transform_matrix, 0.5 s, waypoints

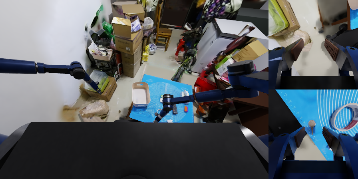R 227 -232 71, -2 -1 -100, 67 -75 0, 46. L 448 338 244, 3 -9 -100, -61 -79 5, 54. Base. Camera 22 1 947, 54 0 -84, 0 -100 1
right matrix: 0.745 0.667 -0.016 0.227 0.667 -0.745 -0.008 -0.232 -0.017 -0.005 -1.000 0.071; gripper: 0.046
left matrix: 0.790 -0.612 0.030 0.448 -0.608 -0.789 -0.087 0.338 0.077 0.050 -0.996 0.244; gripper: 0.054
base: 0.000 0.000 0.000

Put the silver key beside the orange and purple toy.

right matrix: 0.730 0.684 -0.005 0.225 0.684 -0.730 0.001 -0.222 -0.003 -0.004 -1.000 0.074; gripper: 0.047
left matrix: 0.793 -0.608 0.030 0.448 -0.605 -0.792 -0.081 0.338 0.073 0.046 -0.996 0.244; gripper: 0.056
